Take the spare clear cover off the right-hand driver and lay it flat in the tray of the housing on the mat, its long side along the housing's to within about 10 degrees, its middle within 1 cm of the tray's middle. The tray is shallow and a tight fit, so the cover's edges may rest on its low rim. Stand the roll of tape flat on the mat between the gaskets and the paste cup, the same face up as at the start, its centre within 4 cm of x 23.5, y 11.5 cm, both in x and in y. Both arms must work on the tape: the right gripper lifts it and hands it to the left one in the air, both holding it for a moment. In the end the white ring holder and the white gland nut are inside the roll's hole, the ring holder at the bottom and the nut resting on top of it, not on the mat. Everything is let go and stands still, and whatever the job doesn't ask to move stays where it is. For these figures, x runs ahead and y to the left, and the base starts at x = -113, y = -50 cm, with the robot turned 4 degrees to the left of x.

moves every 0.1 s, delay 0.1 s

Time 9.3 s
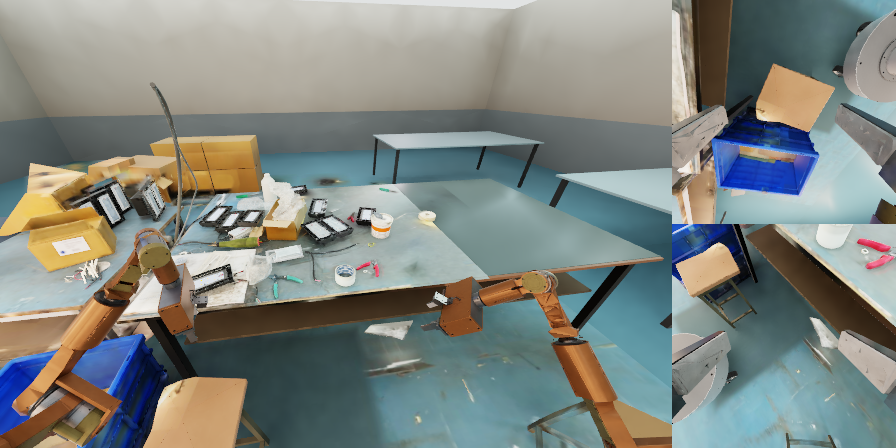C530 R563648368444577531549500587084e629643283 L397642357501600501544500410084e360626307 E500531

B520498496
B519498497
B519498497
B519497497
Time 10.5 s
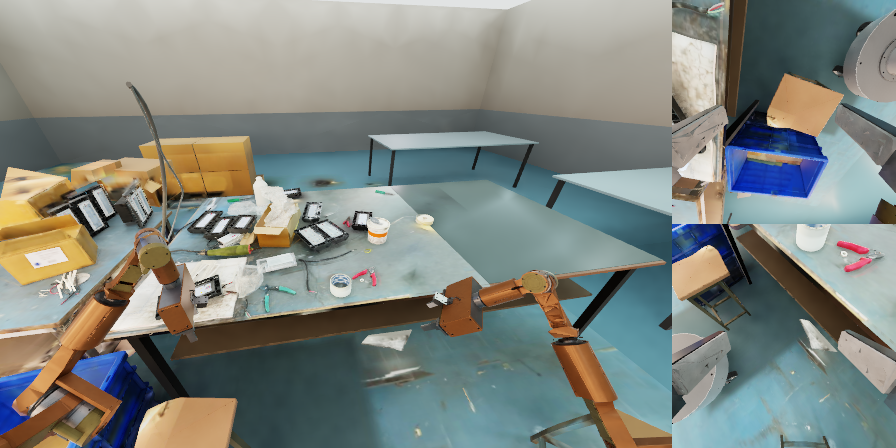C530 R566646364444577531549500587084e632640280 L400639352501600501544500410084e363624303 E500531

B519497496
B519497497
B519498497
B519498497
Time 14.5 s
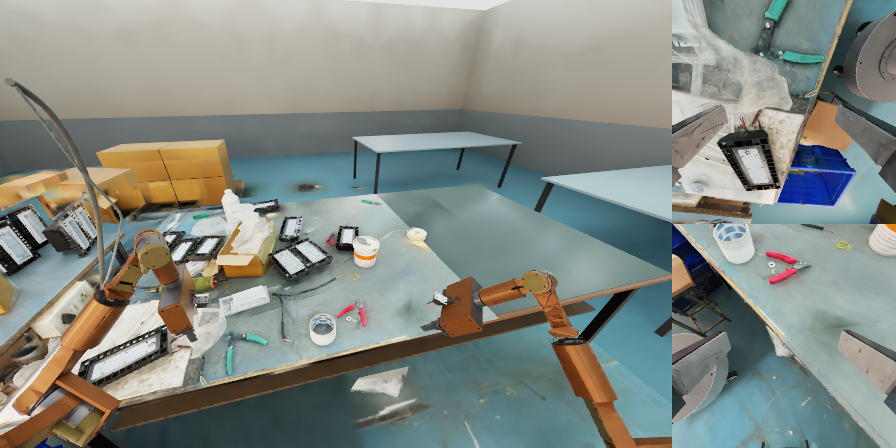C530 R568643365444577530548500588084e635638281 L402636351501600501545500411084e365621302 E500531

B520497497
B520497497
B520498496
B519498496
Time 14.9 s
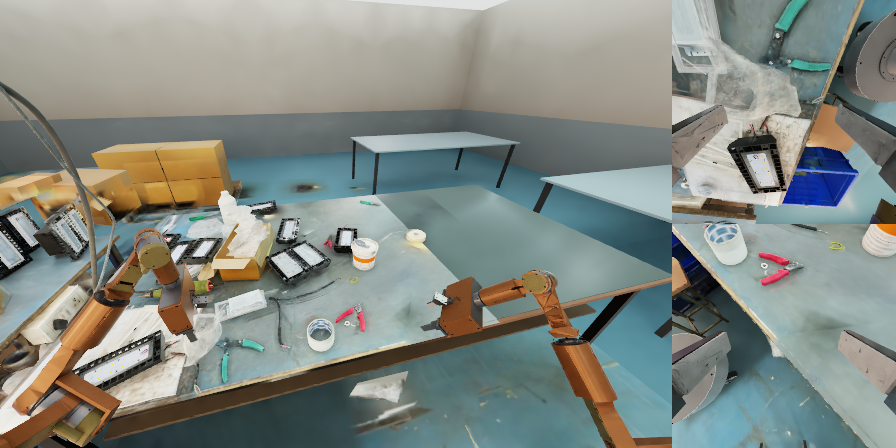C530 R569648366444577530548500588084e635643282 L403641354501600501545500411084e366626304 E500531

B519498497
B519498497
B519498497
B520498497
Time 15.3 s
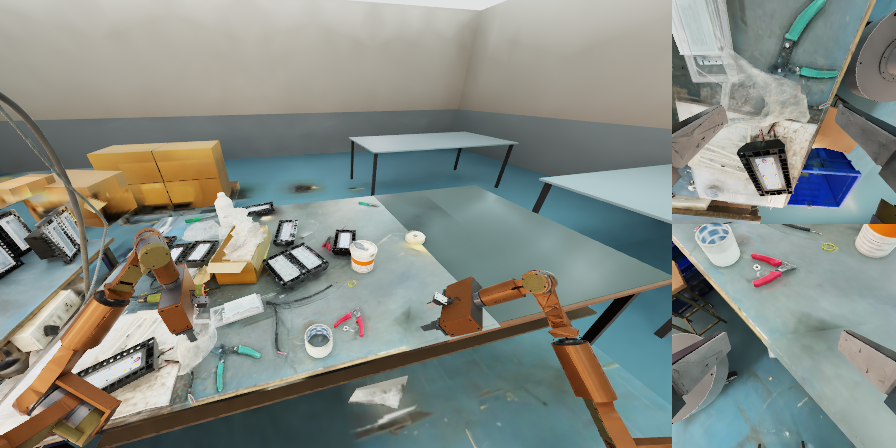C530 R569647368444577531548500587084e635642284 L403640355501600501545500410084e366625306 E500531

B520498497
B520498497
B519498496
B519497496
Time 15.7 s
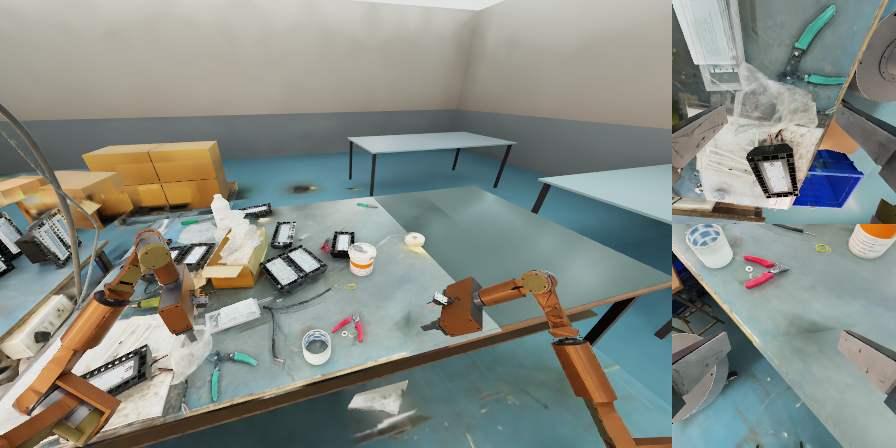C530 R567652367444577530548500588084e633647283 L400645355501600501545500411084e364630305 E500531

B519497496
B519497497
B519498497
B519498497
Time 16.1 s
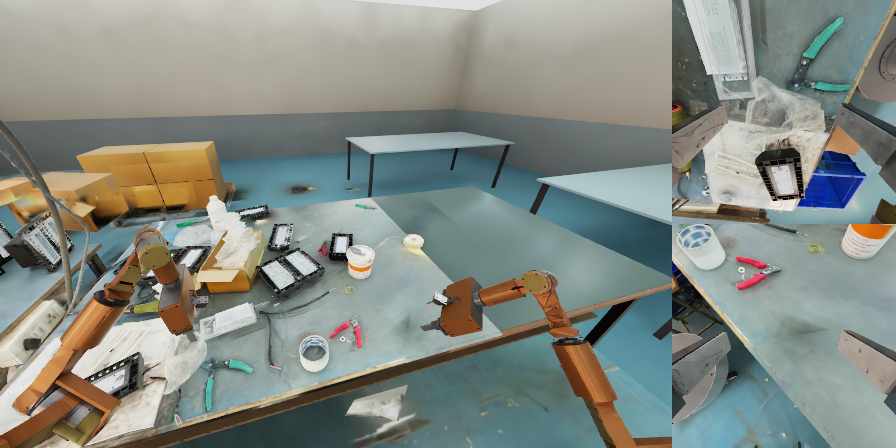C532 R567651364445577531549500587084e633646280 L401644353501600501544500410084e364629304 E500531

B520498497
B520498497
B520498497
B520498496
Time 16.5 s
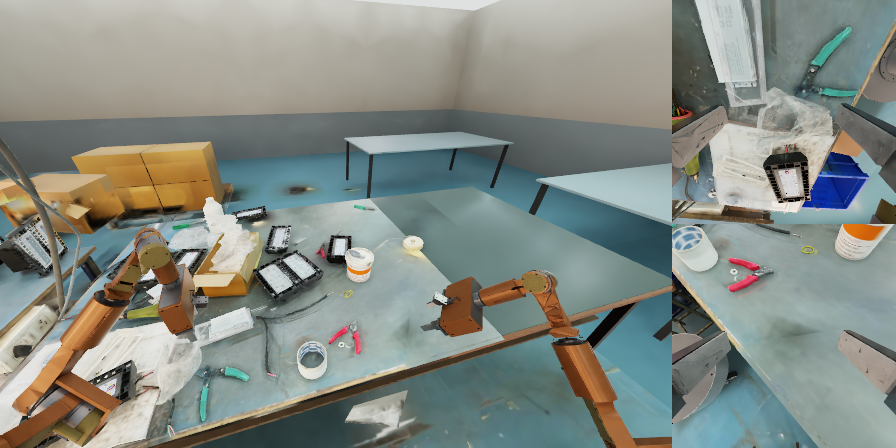C530 R566647367444577530548500588084e633642283 L400641353501600501545500411084e363625303 E500531

B519498496
B519498497
B519498497
B514498498
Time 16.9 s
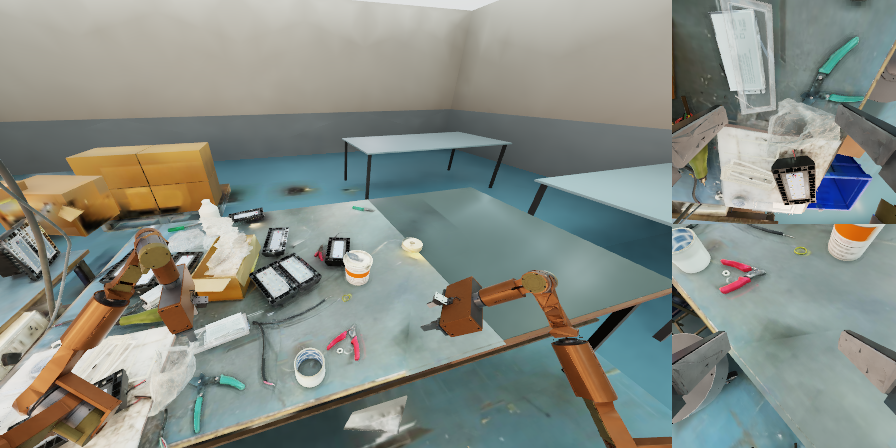C530 R567649366444577531549500587084e633644281 L401642354501600501544500410084e364627304 E500531

B509498498
B505499499
hold
hold
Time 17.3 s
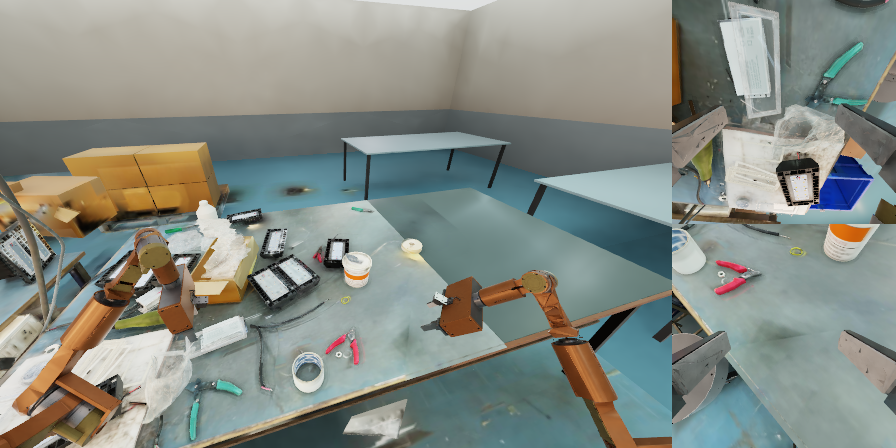C530 R567648361444577531549500587084e633643277 L401642350501600501544500410084e364626300 E502533

hold
E595562
E595562
E548522
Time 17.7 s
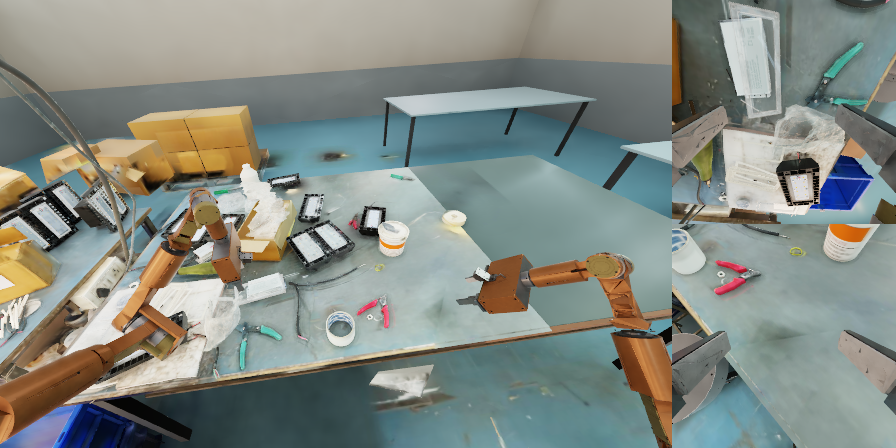C538 R586646352449577538561500579084e639641259 L420640364501600501531500405084e376624320 E512540

E510501
hold
hold
L510508503506500502500
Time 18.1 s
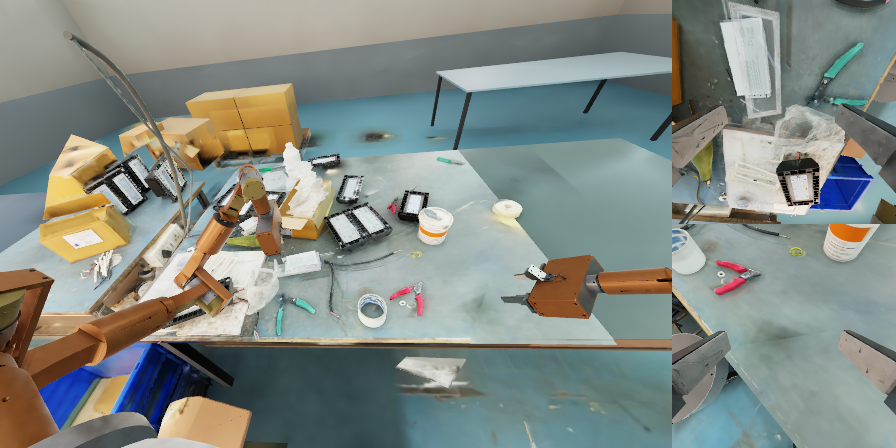C541 R603644335457577546573500568084e639639234 L441638375501600500514500401084e391623339 E519543

L520516506513500503500
L528523507518501504500
L533526508520501505500
L525528509515500503500
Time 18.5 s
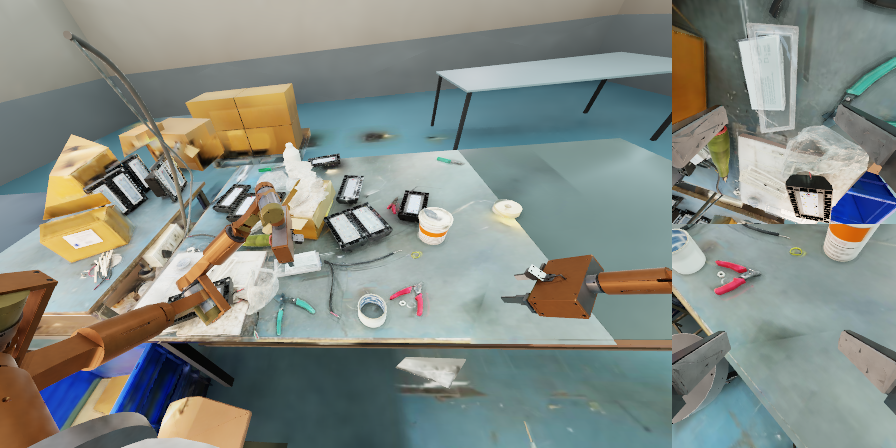C541 R603644335457577546573500568084e639639234 L454648380495596528512529405084e392626336 E519543

L515529509510500502500
L505526508505500501500
L500523507
L499512504
